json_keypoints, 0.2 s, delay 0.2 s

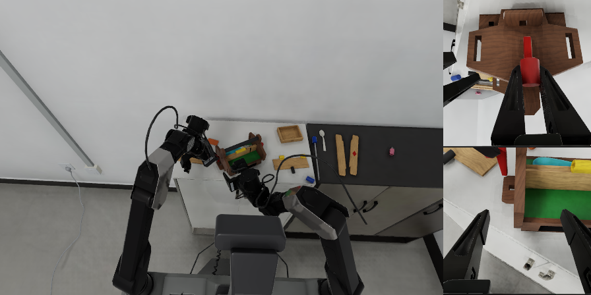R 383 20 80, 79 44 -43, 49 -87 1, 69. L 434 89 98, 26 -50 -82, 90 44 1, 16. Camera -84 50 927, 56 2 -83, 3 -100 0
{"right": {"points": [287.8, -32.6, 132.0, 360.7, 58.6, 79.6, 404.3, -19.0, 80.9]}, "left": {"points": [402.6, 149.2, 196.8, 449.5, 96.7, 98.1, 417.7, 81.0, 97.7]}}

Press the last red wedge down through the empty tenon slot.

{"right": {"points": [283.8, -27.7, 122.0, 356.2, 64.0, 69.5, 399.8, -14.5, 69.3]}, "left": {"points": [402.5, 146.0, 186.5, 441.5, 88.6, 88.1, 423.6, 79.6, 88.3]}}
